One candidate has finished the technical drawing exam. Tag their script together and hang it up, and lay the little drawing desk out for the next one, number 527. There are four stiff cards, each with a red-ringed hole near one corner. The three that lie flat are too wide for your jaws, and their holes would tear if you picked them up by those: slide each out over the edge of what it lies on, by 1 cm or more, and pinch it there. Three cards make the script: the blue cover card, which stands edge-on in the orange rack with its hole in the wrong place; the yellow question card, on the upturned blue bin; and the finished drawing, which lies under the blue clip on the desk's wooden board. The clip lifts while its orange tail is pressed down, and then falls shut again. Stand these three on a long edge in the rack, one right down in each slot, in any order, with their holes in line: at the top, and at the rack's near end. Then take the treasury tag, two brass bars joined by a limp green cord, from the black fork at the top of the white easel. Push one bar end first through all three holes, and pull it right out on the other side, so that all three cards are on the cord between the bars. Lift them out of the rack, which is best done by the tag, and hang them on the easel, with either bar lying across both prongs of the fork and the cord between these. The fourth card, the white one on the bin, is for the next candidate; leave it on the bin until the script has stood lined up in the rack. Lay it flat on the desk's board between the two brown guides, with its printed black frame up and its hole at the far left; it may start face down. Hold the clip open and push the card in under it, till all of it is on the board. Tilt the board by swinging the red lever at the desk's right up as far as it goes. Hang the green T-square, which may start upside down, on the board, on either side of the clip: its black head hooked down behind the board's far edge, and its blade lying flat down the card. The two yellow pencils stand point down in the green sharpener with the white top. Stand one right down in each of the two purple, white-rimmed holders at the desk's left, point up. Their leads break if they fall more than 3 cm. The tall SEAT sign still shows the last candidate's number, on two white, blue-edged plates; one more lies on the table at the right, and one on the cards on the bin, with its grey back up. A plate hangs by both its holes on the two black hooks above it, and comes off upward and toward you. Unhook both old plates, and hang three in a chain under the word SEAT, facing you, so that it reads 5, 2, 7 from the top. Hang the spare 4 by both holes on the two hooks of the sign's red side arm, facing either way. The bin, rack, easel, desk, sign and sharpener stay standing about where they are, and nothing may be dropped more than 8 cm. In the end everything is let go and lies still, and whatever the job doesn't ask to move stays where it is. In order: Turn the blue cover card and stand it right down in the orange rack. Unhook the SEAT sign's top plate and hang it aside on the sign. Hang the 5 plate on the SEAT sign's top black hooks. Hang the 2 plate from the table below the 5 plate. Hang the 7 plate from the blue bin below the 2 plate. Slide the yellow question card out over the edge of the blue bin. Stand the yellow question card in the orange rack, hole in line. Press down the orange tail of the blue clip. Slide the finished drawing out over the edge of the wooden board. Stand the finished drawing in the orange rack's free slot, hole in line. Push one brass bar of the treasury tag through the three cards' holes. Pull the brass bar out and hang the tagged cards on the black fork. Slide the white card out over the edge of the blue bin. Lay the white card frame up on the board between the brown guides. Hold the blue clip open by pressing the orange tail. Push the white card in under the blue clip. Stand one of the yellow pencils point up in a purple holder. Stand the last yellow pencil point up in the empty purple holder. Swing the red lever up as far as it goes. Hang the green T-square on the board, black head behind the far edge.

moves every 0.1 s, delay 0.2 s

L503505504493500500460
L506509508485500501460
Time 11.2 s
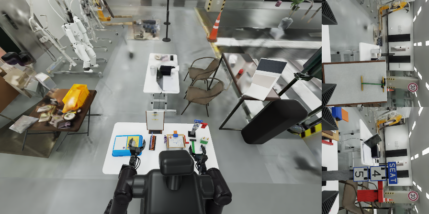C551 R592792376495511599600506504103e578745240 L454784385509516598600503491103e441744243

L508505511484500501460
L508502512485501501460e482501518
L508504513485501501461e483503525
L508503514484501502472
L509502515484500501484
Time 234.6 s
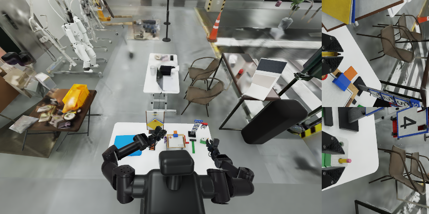C551 R637819394513558580599500484024e635721281 L520790404557554562574500433009e421725312

L500508500
L500506500
L500503500
hold
hold
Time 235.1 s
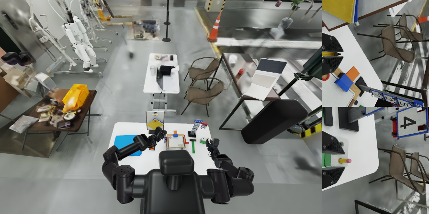C551 R637819394513558580599500484024e635721281 L520793404557554562574500433009e422727312

L501508501
L501514501
L501522500
L500523500
L500521500
L500511500
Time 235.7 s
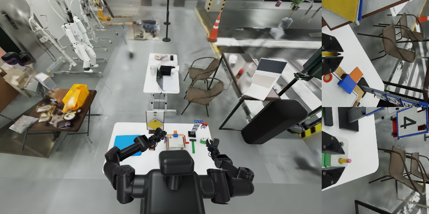C551 R637819394513558580599500484024e635721281 L520799404557554562574500432008e424728311

L500509500
L500510500
L500511500
L500509500
L500509500
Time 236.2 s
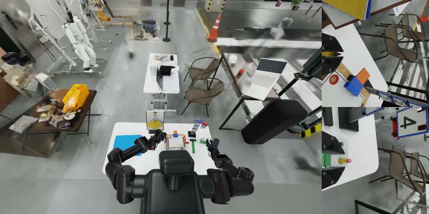C551 R637819394513558580599500484024e635721281 L520805404557554562574500433008e427731311

L500507500
L500508499
L500509498
L499509498
L499506498
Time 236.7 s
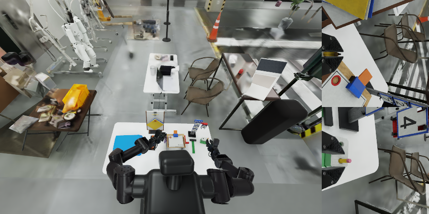C551 R637819394513558580599500484024e635721281 L521807405557553562574500433008e429732311

L500505498
L500504498
L499504498
L499503498
L500503498
L500503498
L500503498
L500503498
L499502499
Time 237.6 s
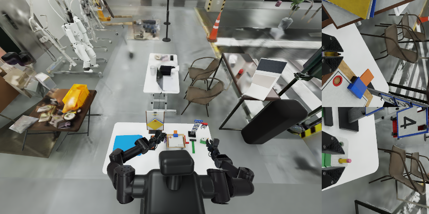C551 R637819394513558580599500484024e635721281 L521808405557554562574500433008e430732311

hold
hold
hold
L500499500500500499514
L500499500500500499510
L500499501500500500508
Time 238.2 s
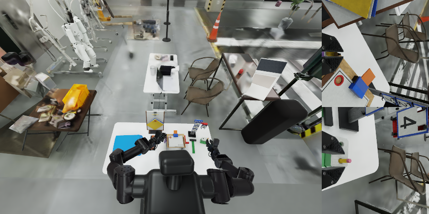C551 R637819394513558580599500484024e635721281 L520809404557554562574500433009e430732311

L500496503
L501496503
L501497502
L500498502
R501504506 L492490492
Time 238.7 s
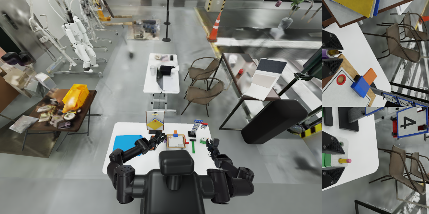C551 R637819394513558580599500484024e635721282 L520810403557555561574499432017e429732310

R502508512 L484482482
R501507512 L483486482
R501507514 L491496490
R502509517501500500500 L498500497
R501506513
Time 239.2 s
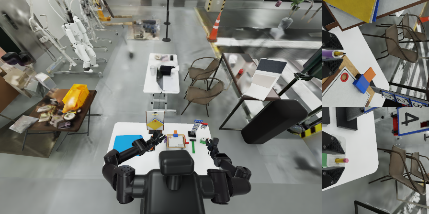C551 R638821398513558580599500484024e633724284 L516804399557554562574500433017e422729308

R500502506
R501500502500500499477
R500500501500500499477
R500500500500500500484
R500501500500500500493
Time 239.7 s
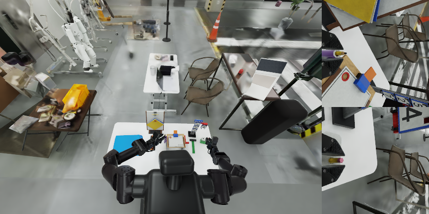C551 R639823402513557581599500485013e629727288 L515804399557554562574499432017e422729307

R501501500500500500493
R501501499500500500493
R500488499
R500475499
R501466501
